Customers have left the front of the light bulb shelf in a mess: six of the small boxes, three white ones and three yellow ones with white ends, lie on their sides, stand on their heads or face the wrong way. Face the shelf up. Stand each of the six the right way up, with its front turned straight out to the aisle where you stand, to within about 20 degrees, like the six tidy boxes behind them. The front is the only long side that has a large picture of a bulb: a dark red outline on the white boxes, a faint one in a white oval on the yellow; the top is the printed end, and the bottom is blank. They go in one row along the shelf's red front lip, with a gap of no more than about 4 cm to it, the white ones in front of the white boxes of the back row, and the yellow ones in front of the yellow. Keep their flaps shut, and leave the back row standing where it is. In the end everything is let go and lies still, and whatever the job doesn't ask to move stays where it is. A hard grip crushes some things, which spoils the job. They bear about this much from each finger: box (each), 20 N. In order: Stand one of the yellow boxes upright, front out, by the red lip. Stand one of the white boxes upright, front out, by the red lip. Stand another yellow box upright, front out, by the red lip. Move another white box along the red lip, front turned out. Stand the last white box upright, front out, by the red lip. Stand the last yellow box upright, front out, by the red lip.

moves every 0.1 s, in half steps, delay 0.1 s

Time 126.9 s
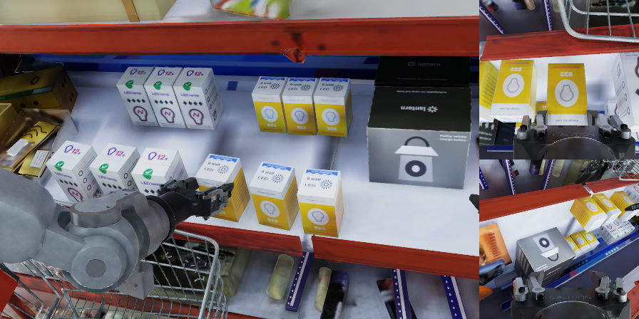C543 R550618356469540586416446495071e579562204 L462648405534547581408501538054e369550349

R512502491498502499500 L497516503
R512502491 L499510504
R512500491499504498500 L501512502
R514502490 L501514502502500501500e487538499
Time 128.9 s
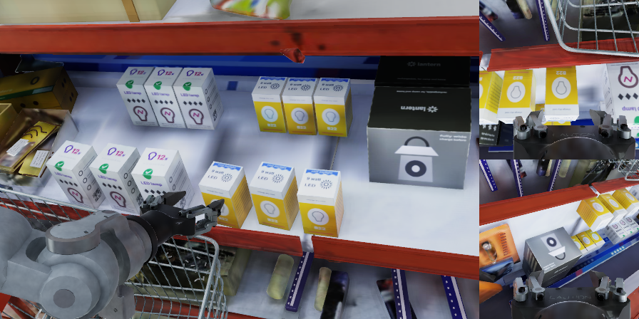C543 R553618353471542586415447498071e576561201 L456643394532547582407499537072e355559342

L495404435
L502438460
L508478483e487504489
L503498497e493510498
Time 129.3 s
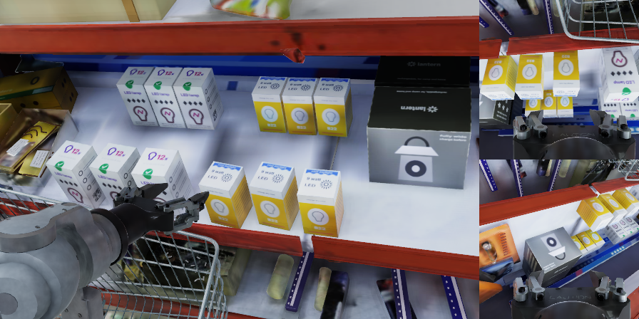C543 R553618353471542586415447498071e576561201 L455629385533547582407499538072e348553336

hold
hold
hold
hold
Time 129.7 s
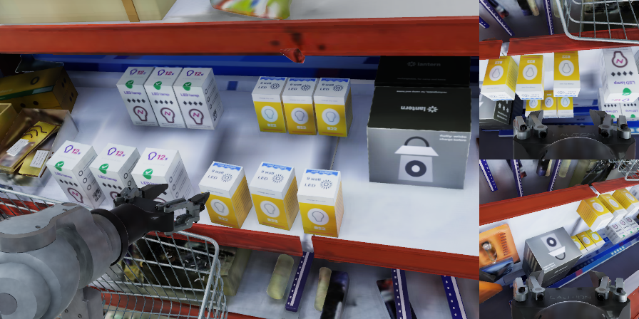C543 R553618353471542586415447498071e576561201 L455629385533547582407500538072e348554335

hold
hold
hold
hold
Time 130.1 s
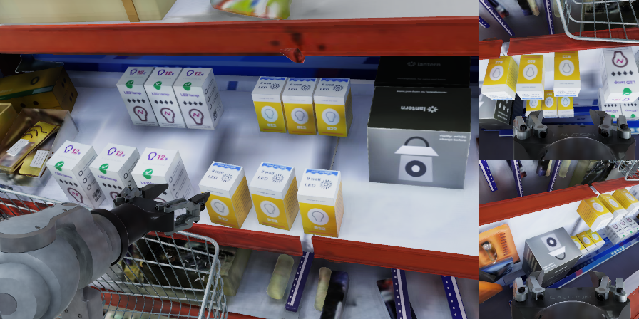C543 R553618353471542586415447498071e576561201 L455629385533547582407500538072e348554335

hold
hold
hold
hold
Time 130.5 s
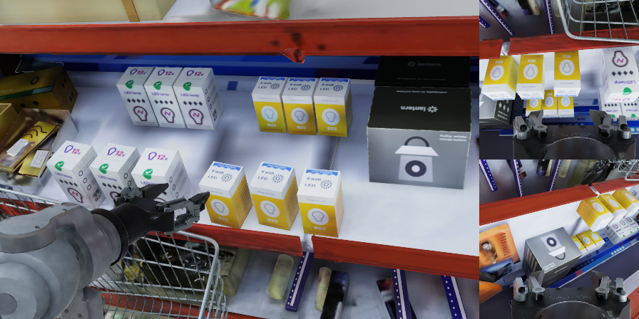C543 R553618353471542586415447498071e576561201 L455629385533547582407500538072e348554335

hold
hold
hold
hold
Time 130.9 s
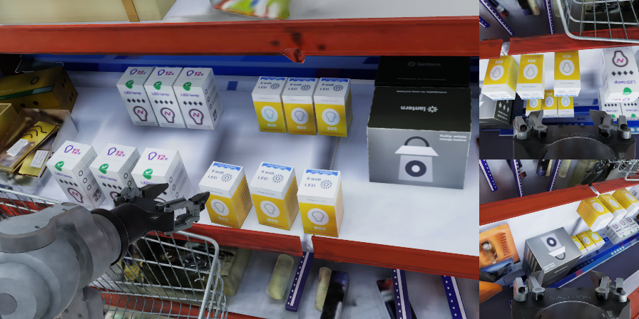C543 R553618353471542586415447498071e576561201 L455629385533547582407500538072e348554335

done
